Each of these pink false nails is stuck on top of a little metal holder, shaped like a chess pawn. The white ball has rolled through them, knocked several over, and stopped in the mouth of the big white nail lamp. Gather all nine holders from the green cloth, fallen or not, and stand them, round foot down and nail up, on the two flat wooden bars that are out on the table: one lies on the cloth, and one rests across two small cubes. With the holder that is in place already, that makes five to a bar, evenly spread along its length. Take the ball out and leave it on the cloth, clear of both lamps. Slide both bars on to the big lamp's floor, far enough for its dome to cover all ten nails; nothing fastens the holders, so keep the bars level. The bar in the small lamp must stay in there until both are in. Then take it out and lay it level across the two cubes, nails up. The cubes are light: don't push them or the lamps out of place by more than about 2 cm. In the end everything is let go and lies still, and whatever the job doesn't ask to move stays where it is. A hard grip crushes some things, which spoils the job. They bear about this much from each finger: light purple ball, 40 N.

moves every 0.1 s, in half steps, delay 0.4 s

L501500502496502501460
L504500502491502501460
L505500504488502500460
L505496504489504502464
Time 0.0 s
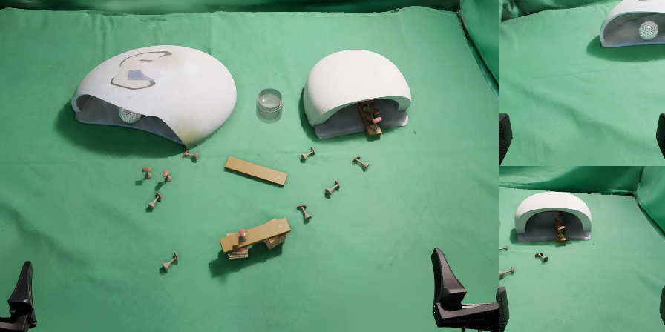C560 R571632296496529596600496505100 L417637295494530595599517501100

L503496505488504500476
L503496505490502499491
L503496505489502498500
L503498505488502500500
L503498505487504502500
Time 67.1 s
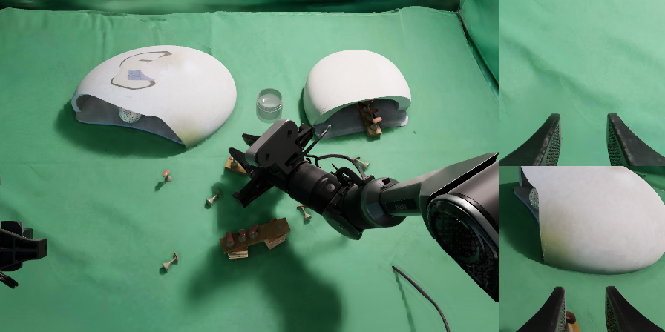C560 R497655350435537566568489573028 L426633303501586550600500498030

R575506501479512457500
R573504502477512458500
R574502499475512459500
R575502498473512458500
R575502498469512460500
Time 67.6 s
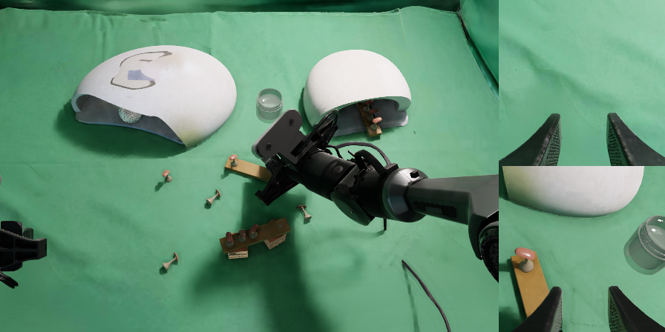C560 R510657350455562564567476570029 L426633303501586550600500498030

R575502498468512461500
R574502497465512465500
R575506494462512468500
R576512491459512470500
R573514488457512471500
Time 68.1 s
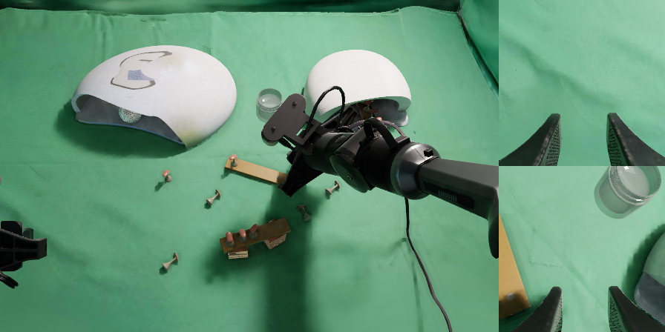C560 R523658350479582554564470571029 L426633303501586550600500498030

R554510488468508480500
R549508487469508482500
R547506488470508484500
R548506490470508486500
R538506489476506489500
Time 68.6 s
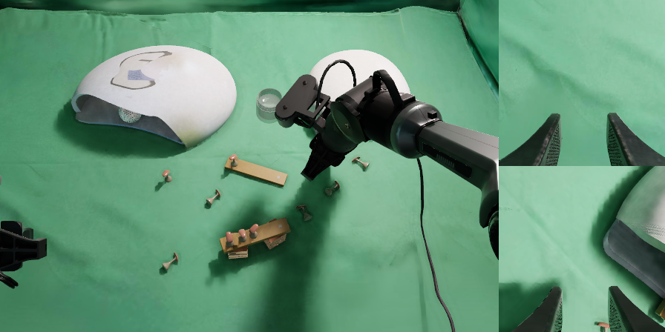C560 R535658351500594534563474573029 L426633303501586550600500498030

R534504490480506492500
R529504490481506493500
R529504490481506493500
R531502489480506492500
R531502489480506492500
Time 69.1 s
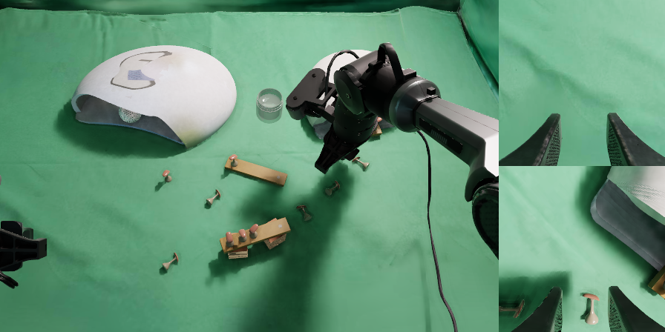C560 R541659351509598519564480574029 L426633303501586550600500498030

R531502489480506492500
R526502488484504494500
R518502488488502496500
R514500488493502497500
R513500491494502499500
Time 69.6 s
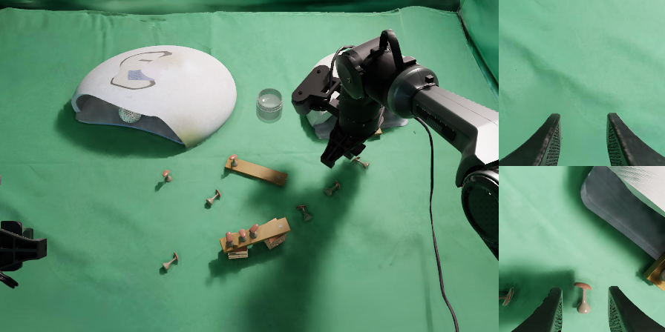C560 R544660351512599510565484574029 L426633303501586550600500498030

R513500491494502499500
R513500491494502499500
R511500491
R506498494
R502498496
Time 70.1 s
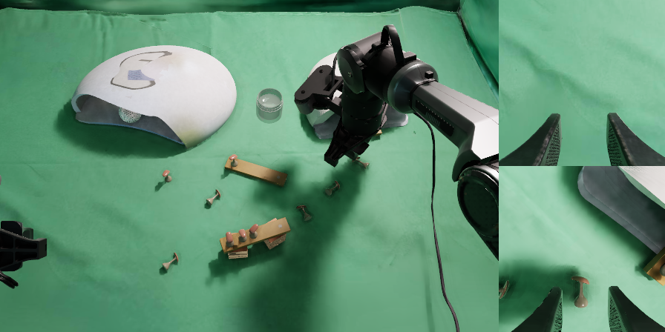C560 R546660351513599506565487575029 L426633303501586550600500498030

hold
hold
hold
R500518500496502493495
R500538500488504486495
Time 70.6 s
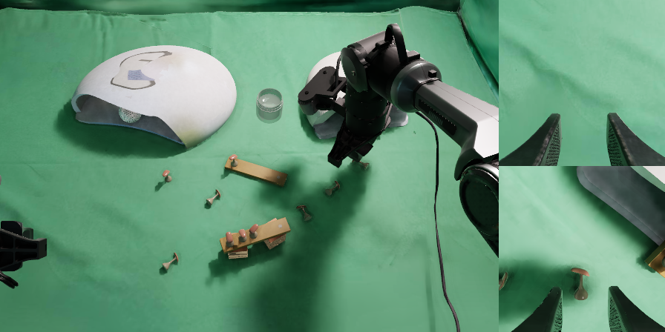C560 R547660350514599504566488575029 L426633303501586550600500498030

R503550501488504489494
R508552502492504491500
R507534503497502495500
R502516506
R499506506
R499504506
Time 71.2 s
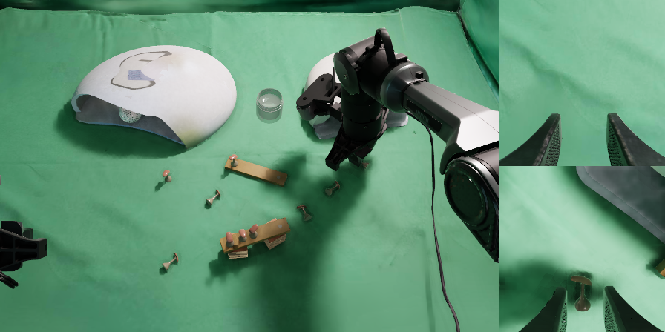C560 R548665349518598497567490574023 L426633303501586550600500498030

R500502507503500498495
R500502507503500498495
R499502506503500498494
R498502504502500499494
R498502504503500501494
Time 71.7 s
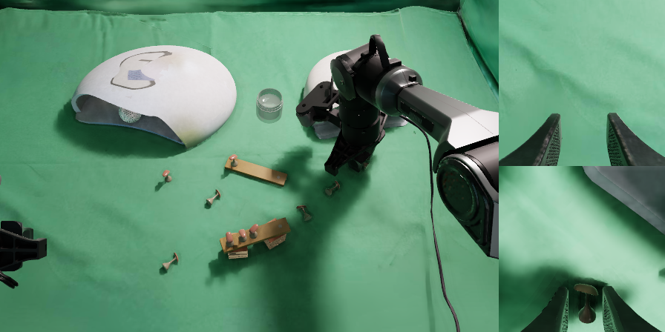C560 R549668349519598495567491574021 L426633303501586550600500498030

R497500502501498502495
R498502501500498500495
R499502498500500500495
R499500498500500500495
R499500498500500500495
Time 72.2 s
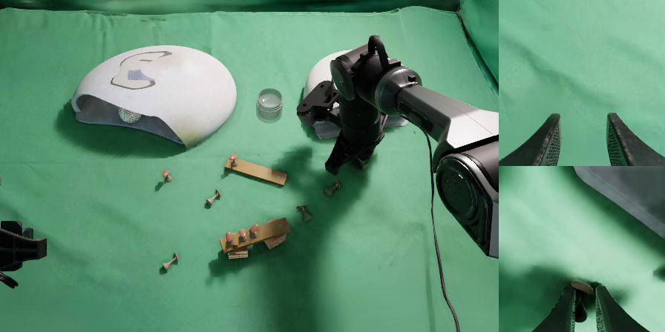C560 R549668349520598496567489573012 L426633303501586550600500498030

R499500498500500500507
hold
R495486496500498500500
R494474494502496499500
R482472495513490498500
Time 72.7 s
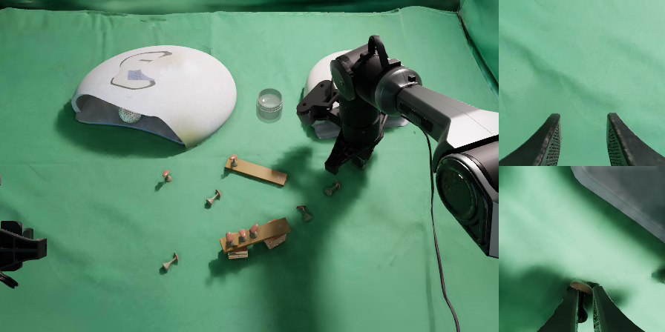C560 R549668350520598497567489573010 L426633303501586550600500498030

R473472499527486497500
R464476500537482497500
R457480504542478499500
R457482504544476505500
R457482504544476509500
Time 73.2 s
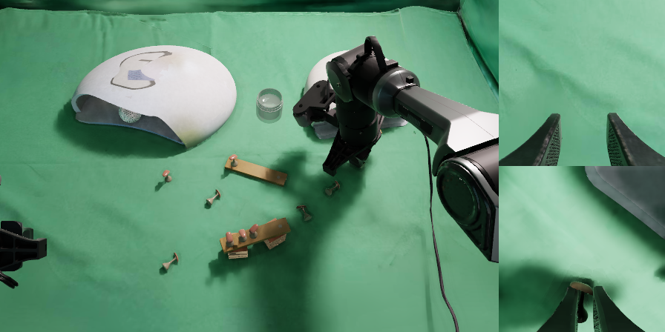C560 R547667349521598500565486575010 L426633303501586550600500498030

R456480505541476516500
R453480505541476519500
R451478506537476524500
R448480505535476527500
R447478504530474531500
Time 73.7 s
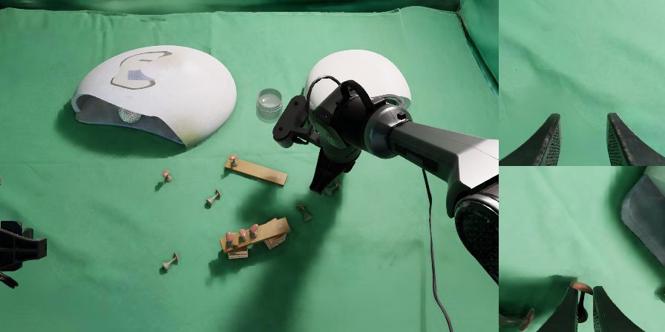C560 R539665348517594529552466578010 L426633303501586550600500498030

R446478502527474535500
R446478502522476538500
R446478502520478542500
R452478503516478542500
R454476504512478544500
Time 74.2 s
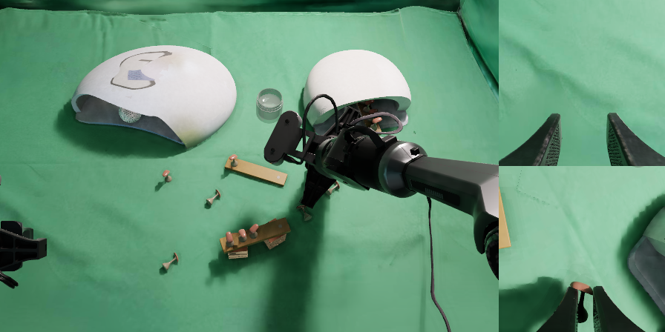C560 R529663348495586551545456578010 L426633303501586550600500498030

R453478502508478545500
R454482499502480544500
R456488498497478543500
R460492497492478543500
R460492497490478543500
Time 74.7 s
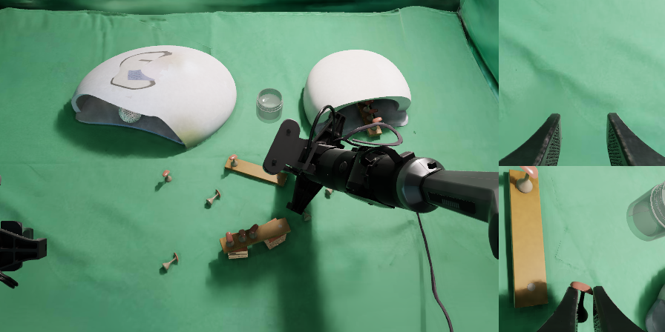C560 R517661347463574556543460581010 L426633303501586550600500498030

R461488502490478543500
R460486505491476542500
R463486505491474542500
R464488504490472540500
R469488504488474537500
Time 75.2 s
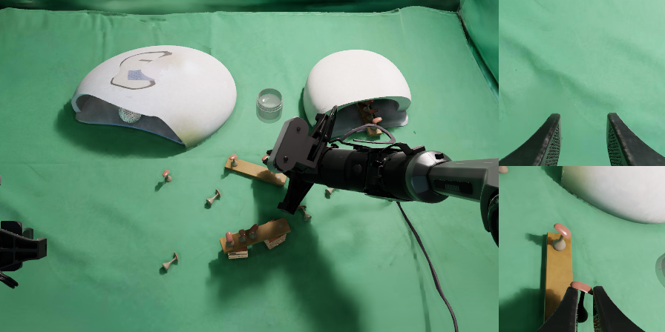C560 R508660346434560545539476589010 L426633303501586550600500498030

R479490504491482527500
R489498505495488518500
R496504508499492513500
R498508508499494510500
R499508510499494510500
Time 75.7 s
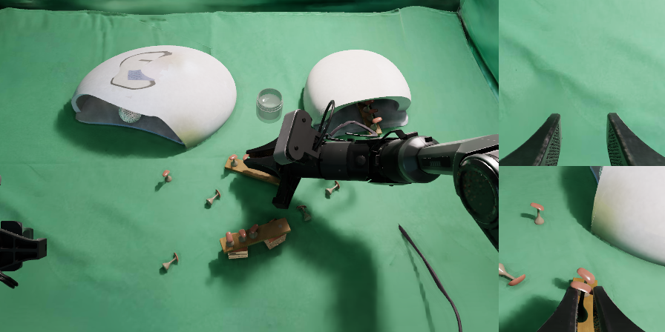C560 R500659346414543527527493596010 L426633303501586550600500498030

R499508510499494510500
R500508512499496510500
R502504511500498507500
R504498509
R505494511
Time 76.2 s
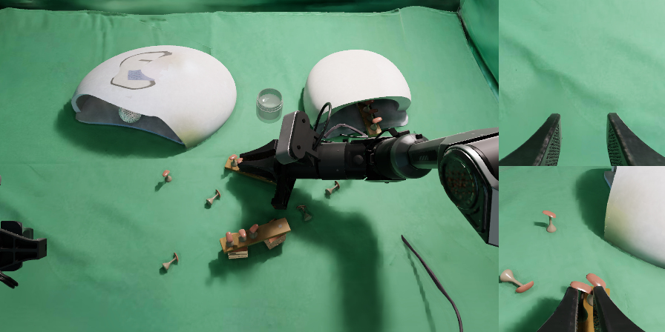C560 R497662345409537520521498598010 L426633303501586550600500498030

R507492510
R507492510
R507494510
R505494508
R503496505
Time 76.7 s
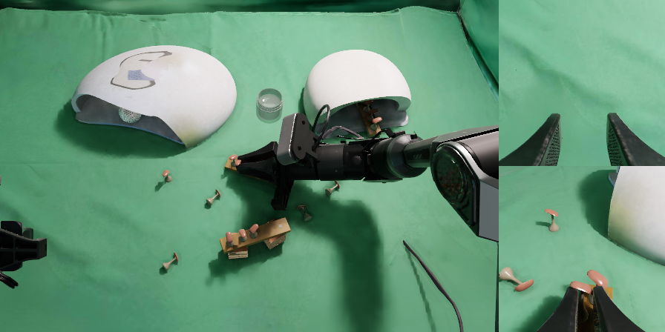C560 R497663346408534517519500598010 L426633303501586550600500498030

hold
hold
hold
R502502503
R504502507
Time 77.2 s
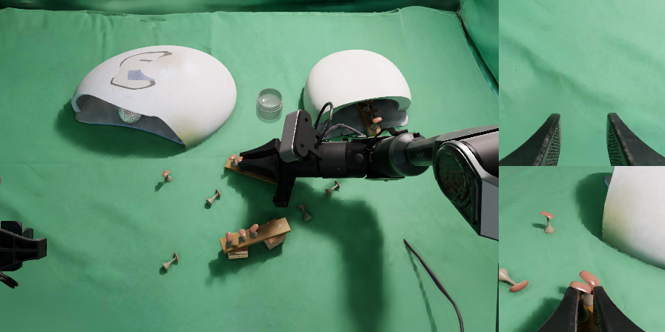C560 R497662347407533518519500598010 L426633303501586550600500498030

R504506507
R503512505
R501510502
R502506499
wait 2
R499502498502500499519
R499500498502500499519
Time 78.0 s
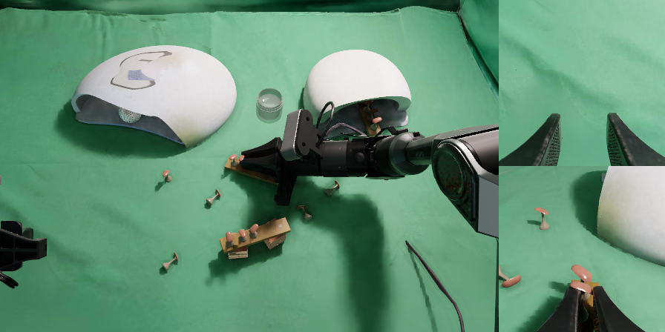C560 R498664348407533518520500598010 L426633303501586550600500498030

R499502498502500499511
hold
hold
hold
R499486498
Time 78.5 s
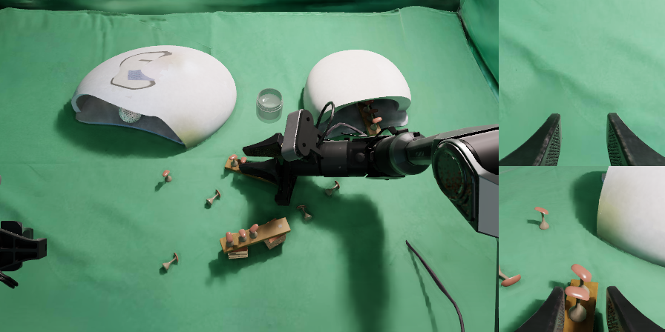C560 R498664348407533519519499598027 L426633303501586550600500498030

R501470497
R501462494498504497500
R500462493497508492500
R507476488498518482500
R510488486500528474500
R516496487501534468500
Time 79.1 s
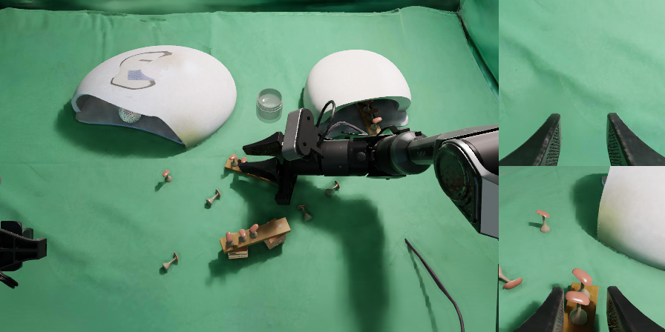C560 R498662348407533519519498598028 L426633303501586550600500498030

R519498490501536466500
R524500489503536465500
R526500488502536463500
R527502487500536464500
R526502485499536462500
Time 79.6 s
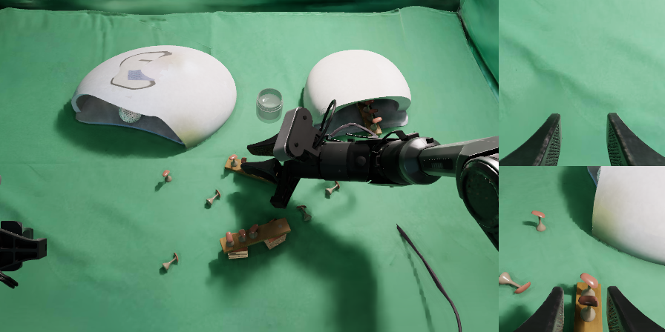C560 R500658345417546531533495594028 L426633303501586550600500498030

R530502483495534463500
R531502482492534462500
R533502481489534464500
R533502481487536466500
R531498482484536468500
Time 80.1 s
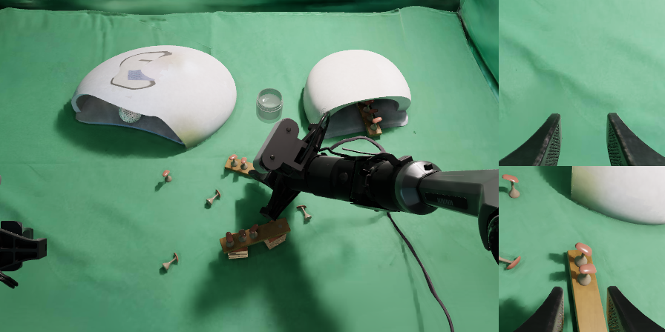C560 R504658342440564548551483585028 L426633303501586550600500498030

R528494484481536472500
R527492482475536476500
R527494482471534478500
R524496482468534480500
R522500479466532481500
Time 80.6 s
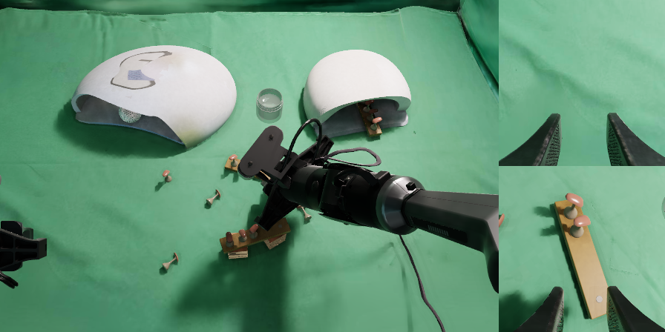C560 R510660337470580552563476574028 L426633303501586550600500498030

R523504477463530484500
R522506476460530486500
R521504477459528489500
R525504479457528490500
R520502487470520494500
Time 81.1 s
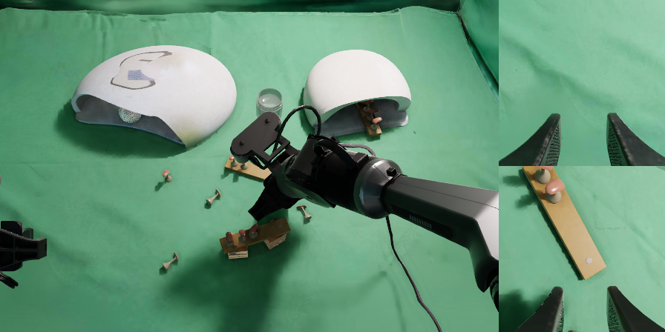C560 R515659334493592539576479562028 L426633303501586550600500498030

R519502485471518495500
R517502486467518498500
R514500488472516497500
R517500486467518498500
R519500485464518500500
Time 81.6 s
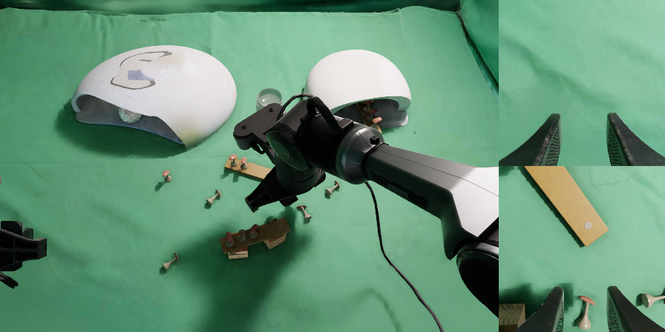C560 R518660331504599516585488552028 L426633303501586550600500498030

R516500487468514499500
R510500489480508499500
R504498492492504498500
R504498495
R503498498
